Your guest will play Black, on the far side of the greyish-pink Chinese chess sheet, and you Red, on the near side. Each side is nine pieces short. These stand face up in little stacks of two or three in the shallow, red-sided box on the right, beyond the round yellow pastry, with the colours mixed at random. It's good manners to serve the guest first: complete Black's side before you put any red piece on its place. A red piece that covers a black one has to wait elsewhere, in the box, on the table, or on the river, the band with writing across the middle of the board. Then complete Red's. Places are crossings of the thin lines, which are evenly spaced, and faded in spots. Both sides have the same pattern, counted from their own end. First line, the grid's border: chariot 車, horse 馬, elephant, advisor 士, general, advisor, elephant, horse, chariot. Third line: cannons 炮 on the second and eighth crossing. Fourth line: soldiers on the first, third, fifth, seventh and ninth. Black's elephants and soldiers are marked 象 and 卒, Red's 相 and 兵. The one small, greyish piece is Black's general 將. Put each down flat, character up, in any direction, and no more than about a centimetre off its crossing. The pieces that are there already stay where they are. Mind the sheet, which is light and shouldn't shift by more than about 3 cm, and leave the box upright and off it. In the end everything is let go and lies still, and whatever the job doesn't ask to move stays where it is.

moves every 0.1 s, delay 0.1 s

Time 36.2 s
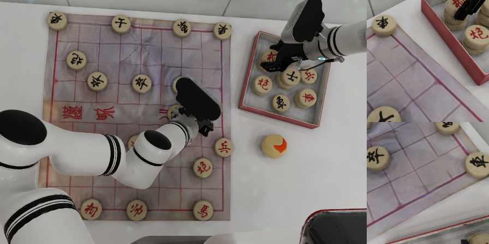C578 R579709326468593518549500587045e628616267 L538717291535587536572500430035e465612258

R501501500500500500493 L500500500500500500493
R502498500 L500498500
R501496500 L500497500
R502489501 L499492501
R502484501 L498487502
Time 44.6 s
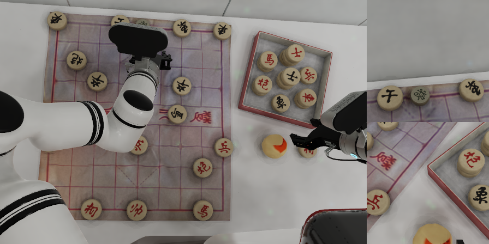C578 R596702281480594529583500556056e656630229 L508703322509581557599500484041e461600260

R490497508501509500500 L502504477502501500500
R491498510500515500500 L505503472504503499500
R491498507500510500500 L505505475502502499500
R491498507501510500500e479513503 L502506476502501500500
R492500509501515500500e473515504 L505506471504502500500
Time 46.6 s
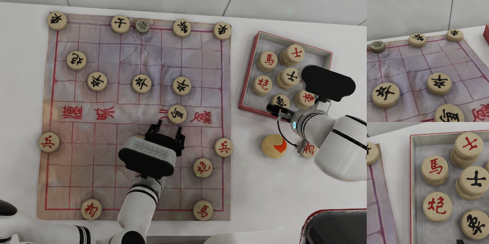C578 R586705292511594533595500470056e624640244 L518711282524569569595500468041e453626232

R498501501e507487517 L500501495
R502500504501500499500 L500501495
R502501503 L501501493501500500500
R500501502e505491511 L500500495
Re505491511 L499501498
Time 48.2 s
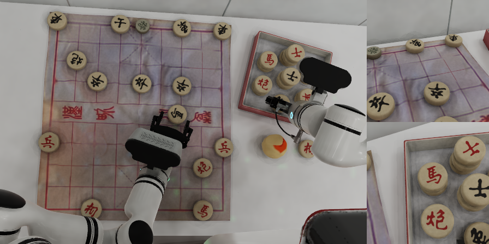C578 R588711297512594533594500467056e627634252 L521711287524568569595500468057e456627235

R502508506 L505505510
R502508504 L504505509
R501506502 L505504506
R500506501 L503504504
R500507500e501496504 L502506502
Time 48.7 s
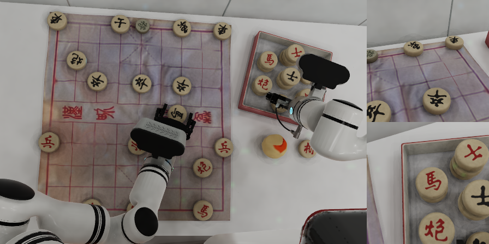C578 R589714300512593534594500467056e628633253 L523713292524568569595500467057e458627238

R499507499e501496504 L502506502
R501505502 L503506501
R501504501 L502505501
R500502500 L501502500
hold
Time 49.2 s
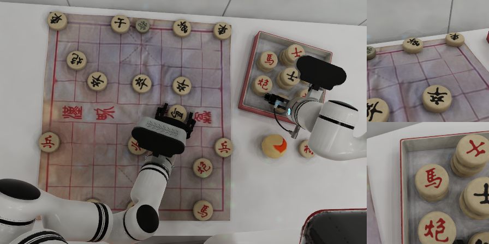C578 R589716300512593534594500467056e628632254 L524716293524568569594500467057e460629238

hold
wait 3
R500501499500500500481 L500500500500500500481
R500501500500500500481 L500500500500500500481
R500500500500500500488 L500500500500500500488
R499500500500500500493 L500500500500500500493
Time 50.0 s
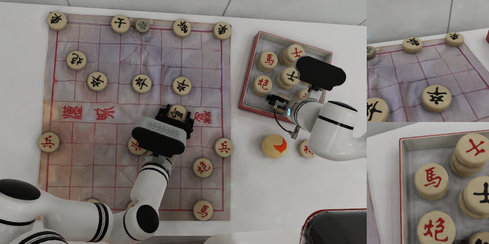C578 R589717300512593534594500467045e628632254 L524716293524568569594500467045e460629238

R499500500500500500493 L500500500500500500493
R500500500500500500493 L500500500500500500493
R500497500 L500498500
R500494500 L500497500
R500483501 L498492501
R501474503 L497487502
R502466504 L497483503
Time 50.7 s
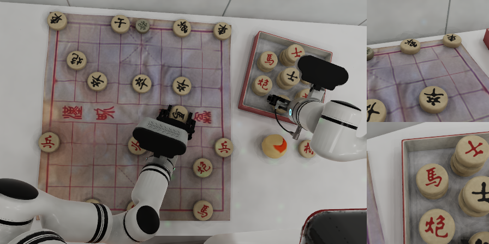C578 R588713299511594533595500467045e628631255 L525714292525568569594499467045e459628238

R503462503 L497481503
R503476503 L497488503
R502492503 L496496503
R502499501 L497500501
R501499502 L498500501
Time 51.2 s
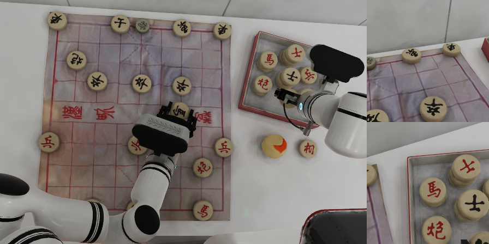C578 R589702300512594533595500467045e629627258 L524708292525568569594499467045e457625240

R501499502 L498500501
R501499502
R501499501
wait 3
R495500499500499500504 L492499507500498500504
R489500498 L485498514500496500500
R482501497500496500500 L478496521500493501500
R479501496500494500500 L475496523500492501500
R481501496500494500500 L476496522500492500500
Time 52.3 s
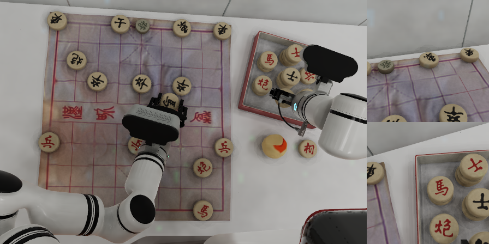C578 R585702300511593534595500470045e626627259 L517707299519568571597500474045e456622241

R479501495500494500500 L476495522500491500500
R477501495499493500500 L476494523500490500500
R475500495499492501500 L474494524500489500500
R484500496500495501500 L483496515500493500500
R484501495500494500500 L484496515500494500500
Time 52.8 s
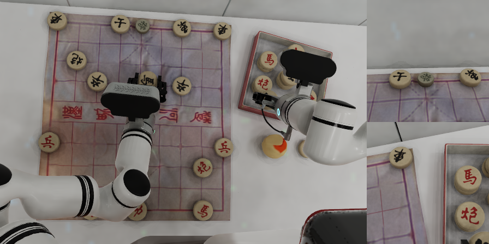C578 R575701298507593535598500480045e620627260 L504704310506568573600500491045e454618244

R480501495500493500500 L478496520500491500500
R476501495500492500500 L473495525500489500500
R485501496500495500500 L485497515500494500500
R485501496499495500500 L485498515500494500500
R482502496499493500500e491494505 L479500520499491500500
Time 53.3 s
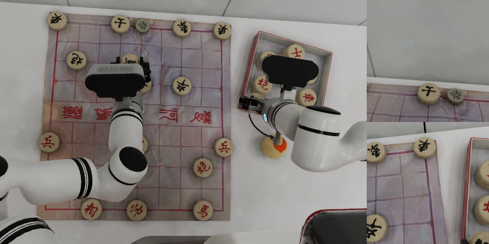C578 R567702297504593536599500490045e616627261 L494703319496568573600500506045e455616246

R477502494500492501500e490493506 L475498525500489500500
R487501496500494500500 L487499515500494499500
R487502497500494500500 L488501514500494499500
R483504496500493500500 L480502520500491499500
R480504495500492500500 L477501524500489500500
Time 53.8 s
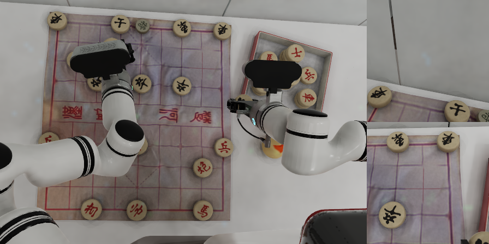C578 R559702295500593536600500501045e612625263 L482702329484568571598500522045e457615250

R479505495499491500500 L480503522499488499500
R479506494499490500500e489492505 L481504523500488499500
R483504494500493500500e492491506 L487503517500491499500
R484504497500492500500 L489505515499490499500
R481506497500489500500 L485507519500486499500
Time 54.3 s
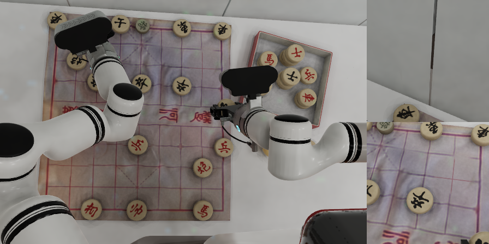C578 R550705293495593535599500516045e607623264 L469703340468568566591501542045e464615255

R479507494500488501500 L487508518500487499500
R480508494500488500500 L494512513499491498500
R482509495499489500500e491493503 L498514509500494499500
R482508494499489500500e492492504 L502517505
R487508497500491500500 L509517502
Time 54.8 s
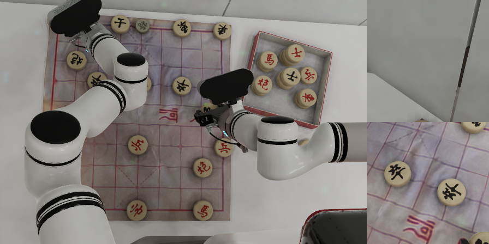C578 R541708292487593533593500536045e603621264 L460707348456567559581501559045e476620259

R489510497500494500500 L508514501
R492511496500496500500 L507512500
R495510496 L506511499
R498507497e497495502 L505507499
R499507497e497494503 L504505500
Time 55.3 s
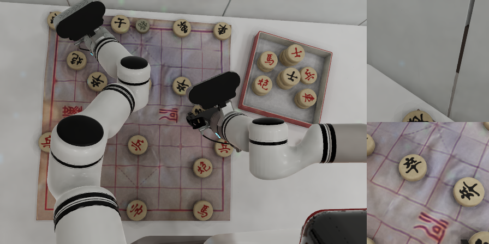C578 R537713291485593533591500542045e601621264 L461713348456568559581500559045e482624259

R499506500 L503506500
R501506500 L504506500
R499507498 L505506499
R499509497 L503505499
R500508497e497496502 L502504499
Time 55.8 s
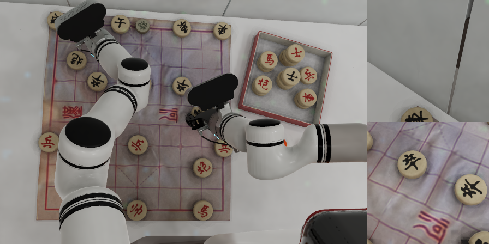C578 R537715292485593533591500543045e600620264 L461714348456567559581500559045e484625259

R500504497e498495503 L502503498
L502503498
L501502499
hold
L502502499
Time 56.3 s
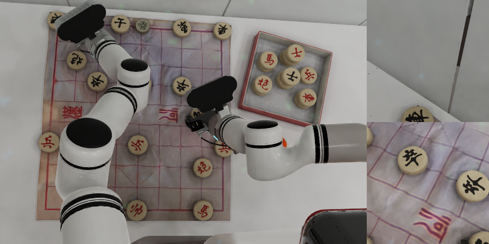C578 R537717291485593533590500543045e599620264 L461715348456568560581500559045e484625258

L502502499
L502501499
hold
hold
L498500500
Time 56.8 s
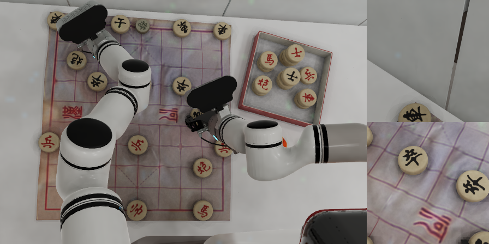C578 R537717291485593532590500543045e599620264 L462715348457568560581500558045e484625258

hold
hold
hold
hold
hold
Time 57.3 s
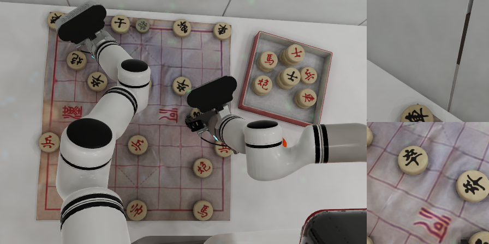C578 R537717291485593532590500543045e599620264 L461715348457568559581500559045e484625258

hold
hold
hold
R500500500500499500514 L500499500500499500514
R500500500500499500512 L499499500500499500507
R500500499500500500508
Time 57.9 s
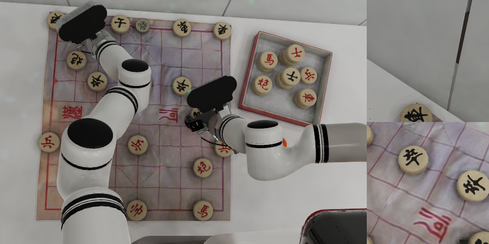C578 R537717291485593532590500544052e599619265 L462715348457568559581500559051e484625258

hold
hold
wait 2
R500499500 L499498500
R500498500 L499495500
R500496500 L499494500
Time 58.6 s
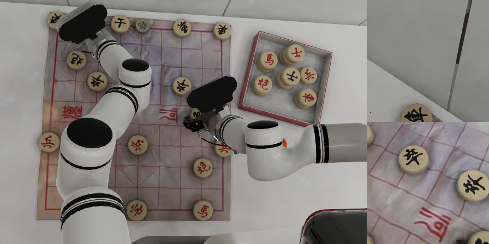C578 R537717291485593532590500544056e599619265 L462715348457568559581500559052e484625258

R500494501 L497493499
R499493502 L497493499
R499493502 L496492500
R500492502e500490506 L496492500
R500491502e500489506 L497491499
